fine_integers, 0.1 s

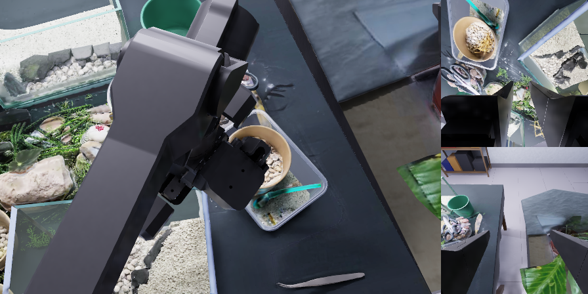R 355 -307 280, 77 0 -64, -1 -100 0, 86. L 317 61 181, 16 4 -99, -56 83 -6, 22. Camera 90 96 718, 40 -15 -91, -35 -94 0
35460,-30654,28036,28407,-112,13396,8590,31736,6129,18084,-8746,28397,-107,2220

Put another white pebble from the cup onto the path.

35460,-30654,28036,28402,-133,13416,8600,32274,4846,17631,-10365,27938,-459,2210
